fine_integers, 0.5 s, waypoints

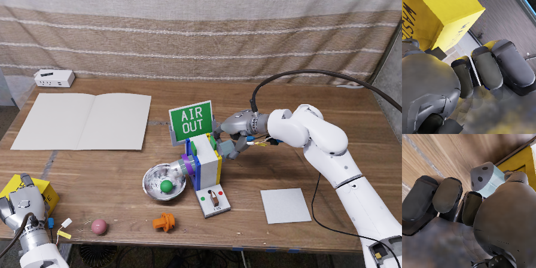R 581 -94 126, -9 24 -97, -94 -33 0, 46, tips -17 -139 238, -16 -193 238, 4 -138 136, 28 -137 128, 36 -151 114. L 437 449 105, 45 52 -73, 48 55 68, 73, tips -64 128 223, -63 211 223, -24 140 124, -1 144 121, 16 150 113. Camera 27 -1 824, 66 -2 -75, -1 -100 1
58149,-9446,12623,-24299,17224,3154,4585,-1663,-13946,23763,-1556,-19307,23791,359,-13839,13601,2845,-13668,12769,3631,-15091,11401,43702,44875,10510,9465,25350,10063,7272,-6422,12807,22332,-6303,21111,22326,-2423,14025,12446,-64,14380,12103,1605,15032,11322

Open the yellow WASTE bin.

58152,-9421,12648,-24295,17198,3164,0,-1678,-13868,23775,-1549,-19294,23788,358,-13840,13600,2845,-13668,12769,3631,-15091,11401,45075,48870,19002,9976,26564,7798,7569,-6416,12824,22333,-6292,21085,22330,-2423,14026,12446,-64,14380,12103,1604,15035,11319
